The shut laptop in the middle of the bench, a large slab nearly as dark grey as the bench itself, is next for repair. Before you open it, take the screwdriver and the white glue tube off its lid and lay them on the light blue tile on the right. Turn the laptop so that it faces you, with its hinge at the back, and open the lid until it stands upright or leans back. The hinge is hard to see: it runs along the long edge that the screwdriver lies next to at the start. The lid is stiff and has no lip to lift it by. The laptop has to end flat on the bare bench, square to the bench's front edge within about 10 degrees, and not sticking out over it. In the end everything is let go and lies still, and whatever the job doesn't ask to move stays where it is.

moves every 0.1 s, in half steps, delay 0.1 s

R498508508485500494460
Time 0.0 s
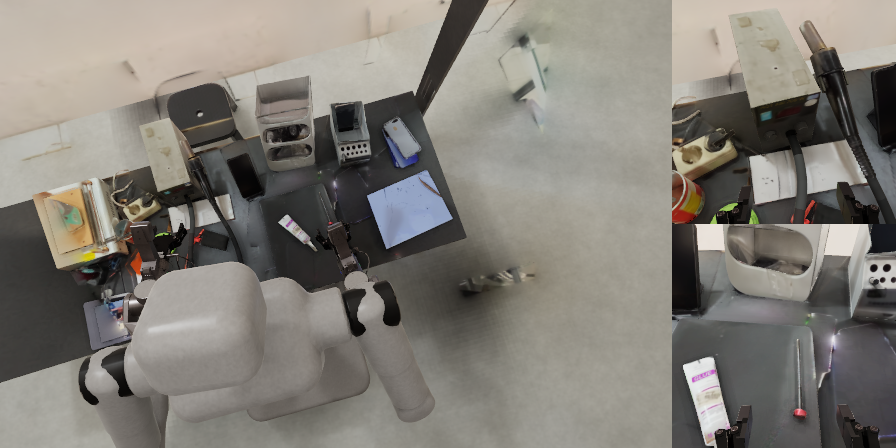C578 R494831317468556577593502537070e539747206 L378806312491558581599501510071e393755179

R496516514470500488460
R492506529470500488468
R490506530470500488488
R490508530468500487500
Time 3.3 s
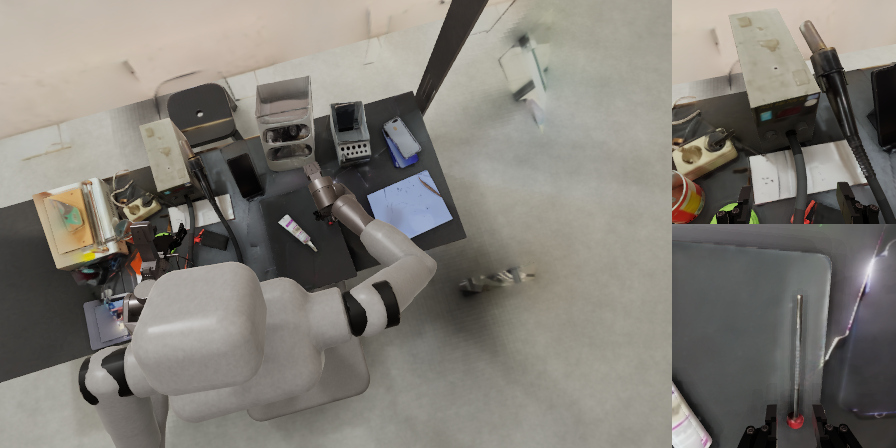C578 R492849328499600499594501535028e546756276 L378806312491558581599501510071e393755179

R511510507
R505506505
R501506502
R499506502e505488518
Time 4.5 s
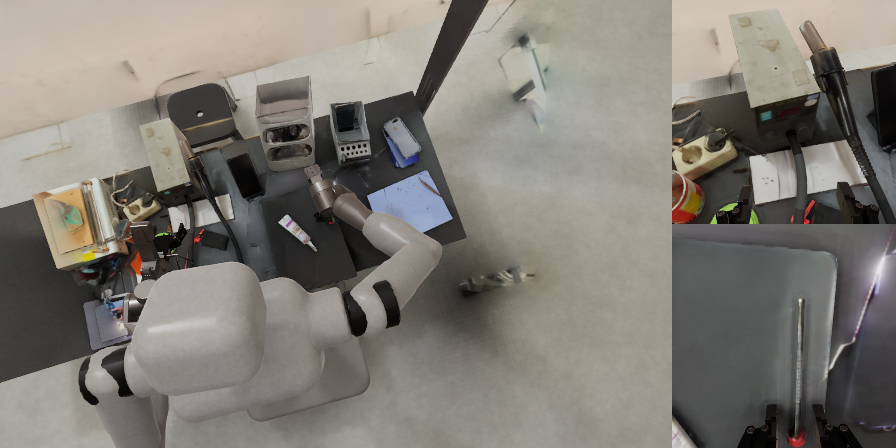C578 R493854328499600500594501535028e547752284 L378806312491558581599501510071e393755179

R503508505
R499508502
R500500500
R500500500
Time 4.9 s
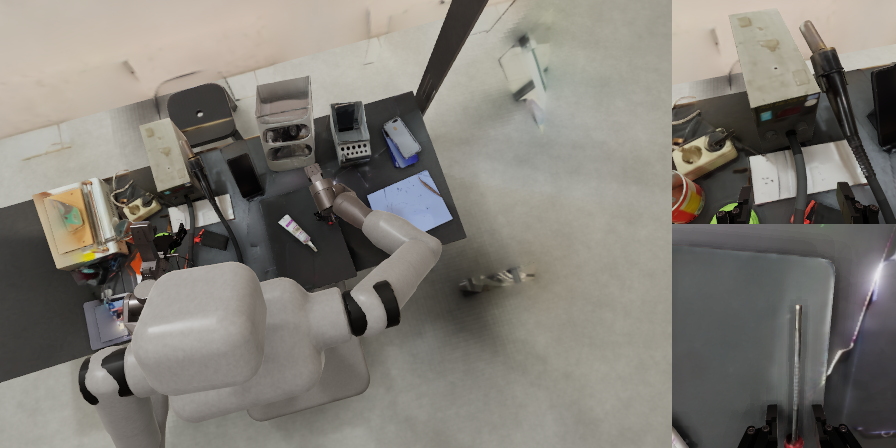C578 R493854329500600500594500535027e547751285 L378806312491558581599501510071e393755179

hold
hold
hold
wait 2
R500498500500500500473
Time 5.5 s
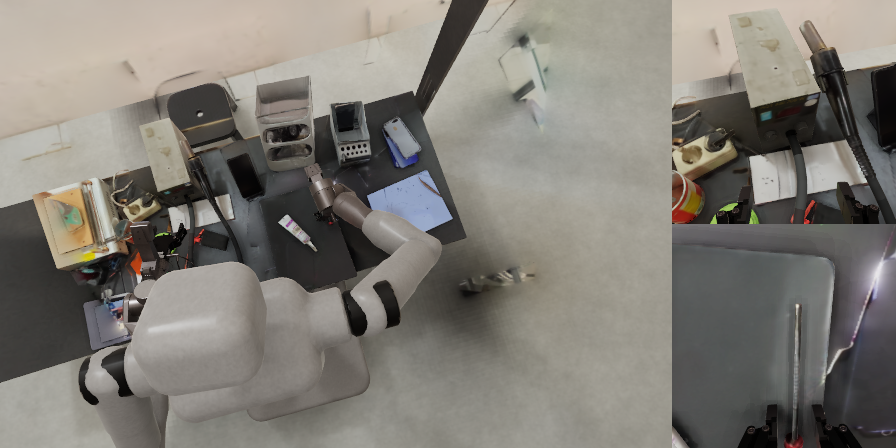C578 R493855329500600500594500535027e547751285 L378806312491558581599501510071e393755179

R500498500500500500473
R500500500500500500484
hold
hold
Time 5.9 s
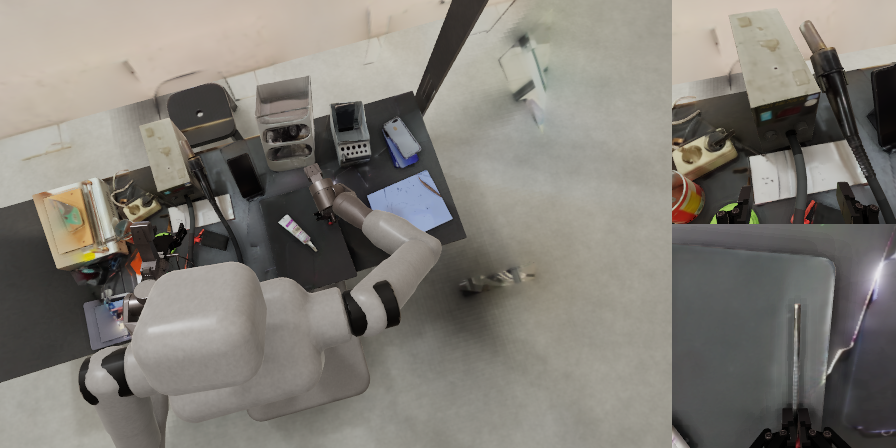C578 R493855329500600500594500535003e547751285 L378806312491558581599501510071e393755179

hold
R500502500
R500504500
R500488500
R500472500e516484509
R500440500e531474508
R503418505
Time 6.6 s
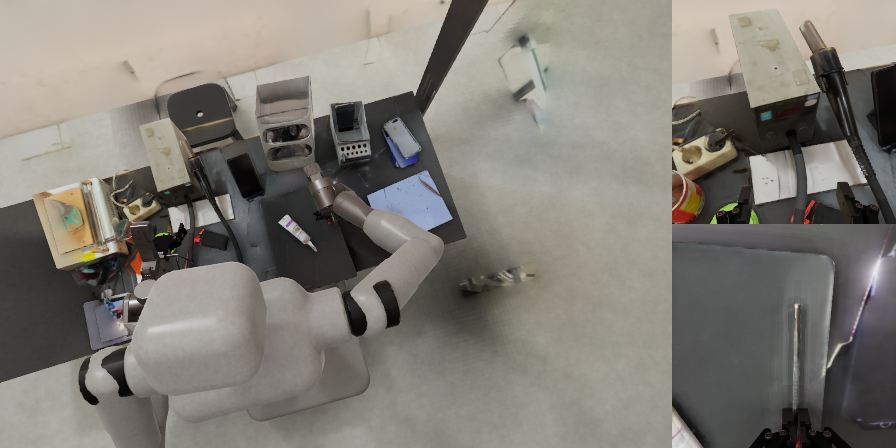C578 R493851328500600499594501535003e549750285 L378806312491558581599501510071e393755179

R498444506
R498482506
hold
hold
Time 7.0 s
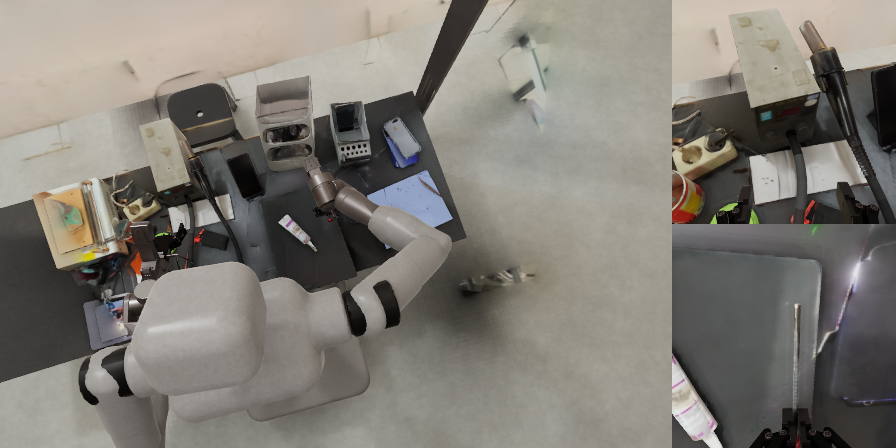C578 R493842329500600500594500535003e553746286 L378806312491558581599501510071e393755179

R532500498
R561500496
R583502498
R551502497
R551502497
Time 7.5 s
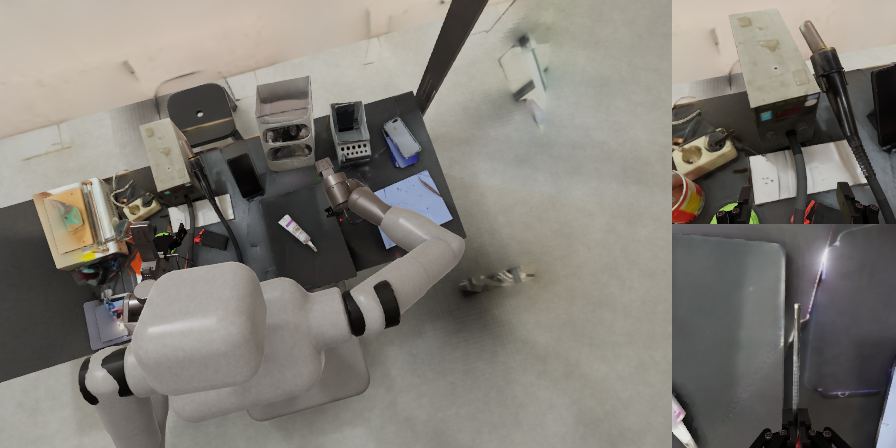C578 R503842329500600500594500535003e559742284 L378806312491558581599501510071e393755179

R559500495e539462494
R583500498e546452492
R554500500
R550500499
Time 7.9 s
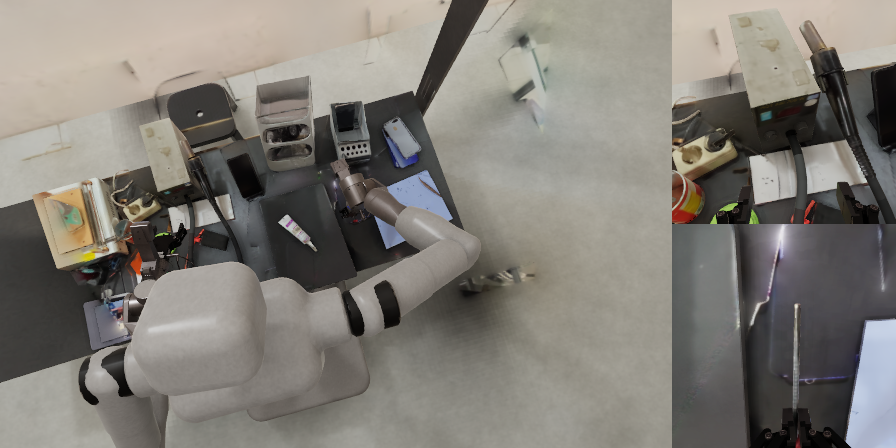C578 R514842328499600500594501535003e566736283 L378806312491558581599501510071e393755179

R559500495
R582502495
R553502496
R553502496
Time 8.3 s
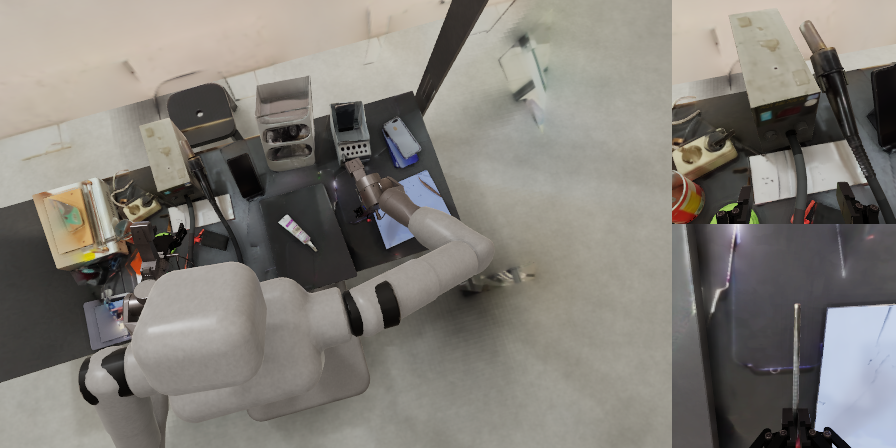C578 R525842329499600500594501535003e571730281 L378806312491558581599501510071e393755179

R562502494
R585502494
R555502494
R551510495
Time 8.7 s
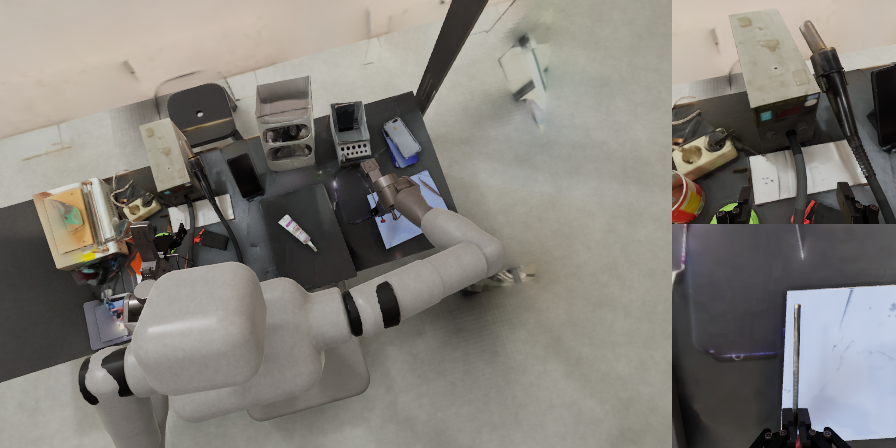C578 R537842328499600500594501535003e574725279 L378806312491558581599501510071e393755179

R557520495
R566520493
R556530492
R543538495
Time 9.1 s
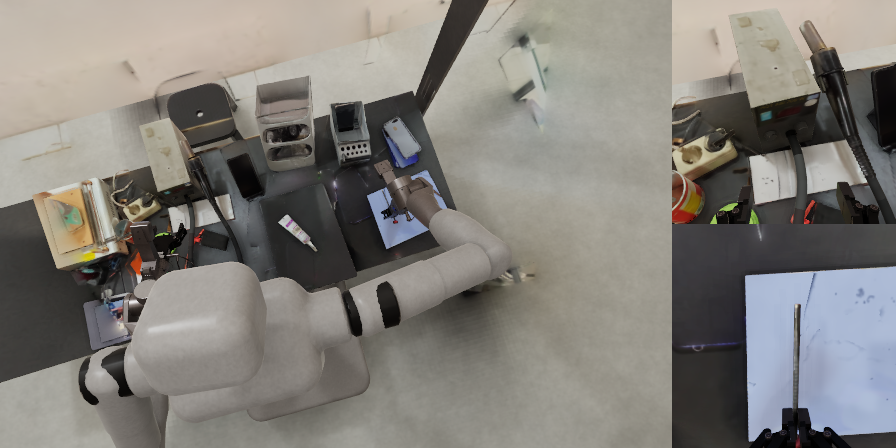C578 R547845328499600500594501535003e575723278 L378806312491558581599501510071e393755179

R537540493
R520524495
R514522495
R511524497
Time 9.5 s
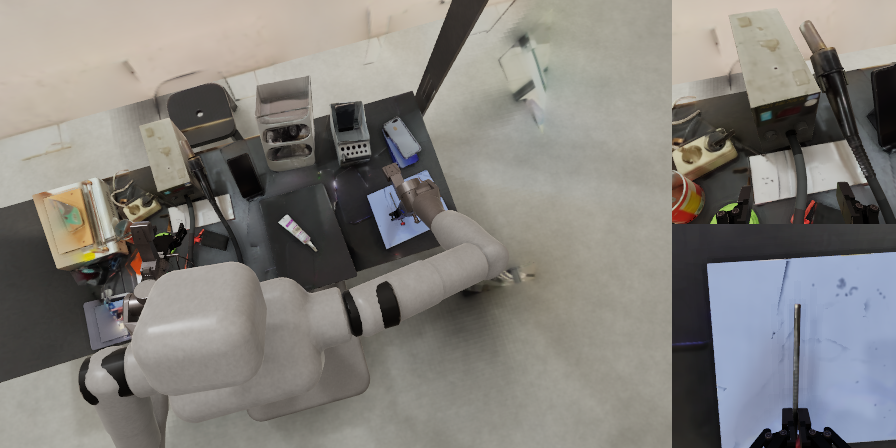C578 R553851328500600500594500535003e574725278 L378806312491558581599501510071e393755179

R510526494
R510522494
R505514495
R503512497
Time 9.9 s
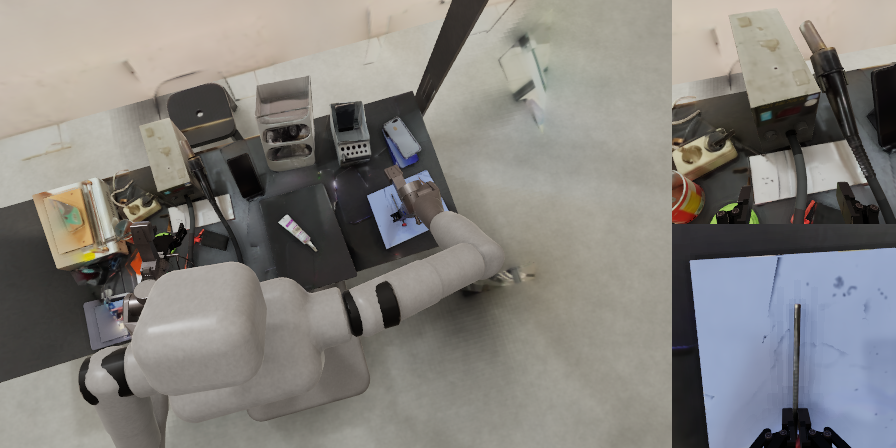C578 R555855328500600500594500535003e573728279 L378806312491558581599501510071e393755179

R499514498
R499514498
R499514498
R501514498
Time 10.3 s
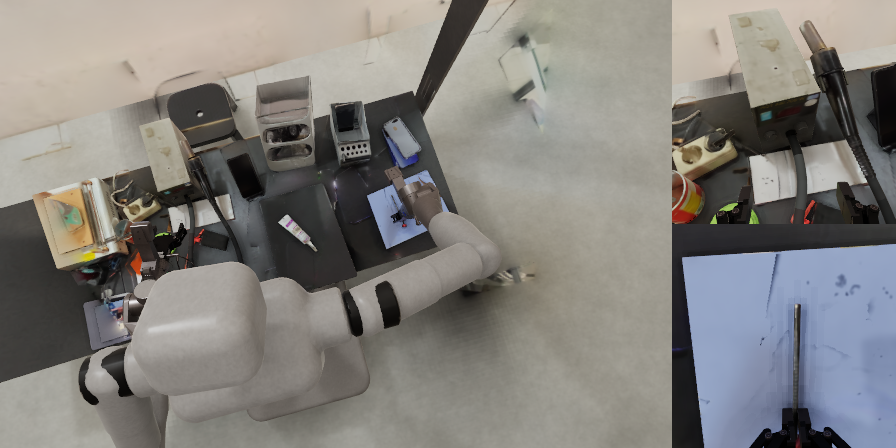C578 R555857327500600500594500535003e572729279 L378806312491558581599501510071e393755179

R499510498
R501504498
hold
R500502500500500500516
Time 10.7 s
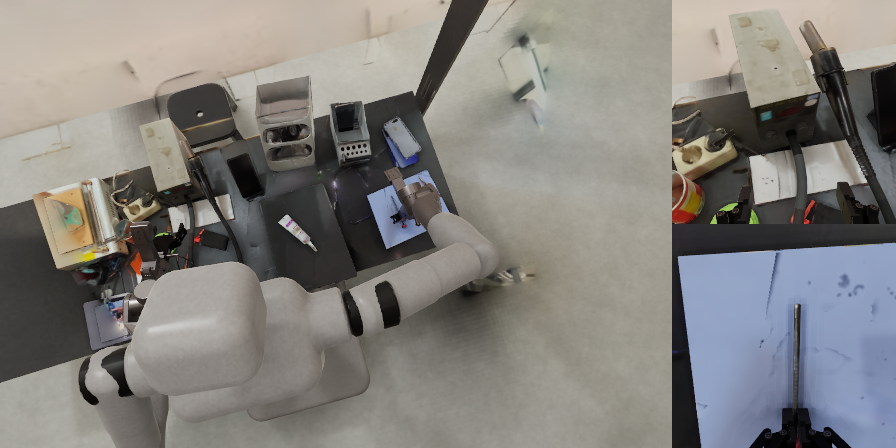C578 R555859327500600500594500535003e571730279 L378806312491558581599501510071e393755179

R500502500500500500516
R498500499500500500513
hold
hold
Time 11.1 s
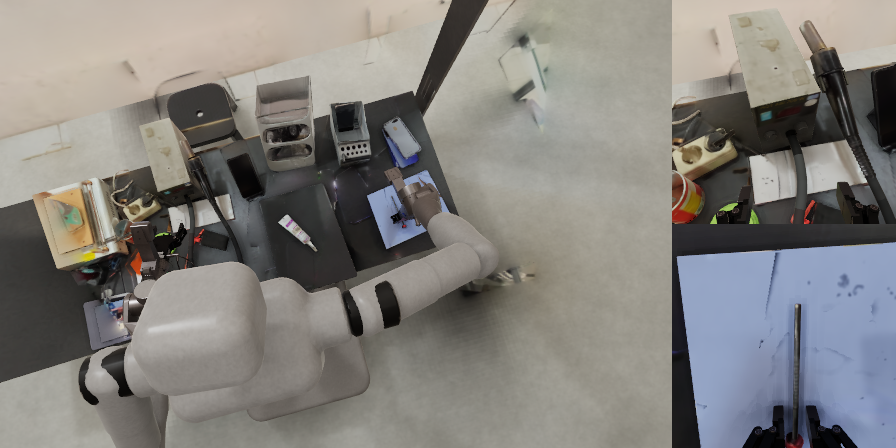C578 R555859327500600500594500535017e572730279 L378806312491558581599501510071e393755179

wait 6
R496466499
R490432497
R467422499
R445428496
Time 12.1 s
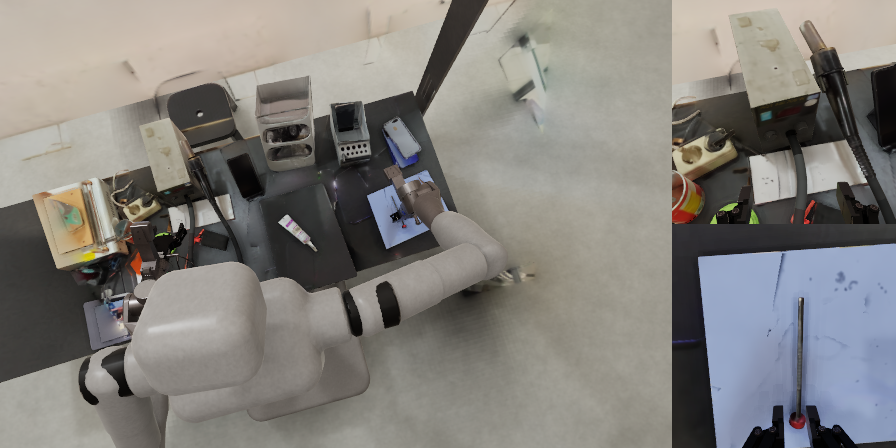C578 R553850327500600500594500534018e574725278 L378806312491558581599501510071e393755179

R430446491
R431460494501496502500
R430468491
R454478496
